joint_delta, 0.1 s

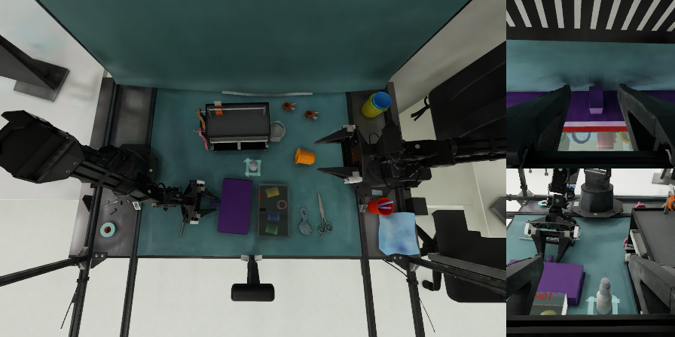R joints 1 -55 70 -2 -9 1, -8 -182 271, -3 99 -11, 100 3 2, 67. L joints -34 7 61 -47 -28 -158, -129 149 16, -7 -70 -71, 100 -10 0, 37. Camera -154 5 783, 21 -1 -98, 1 -100 1

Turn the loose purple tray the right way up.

L508501494503502496499
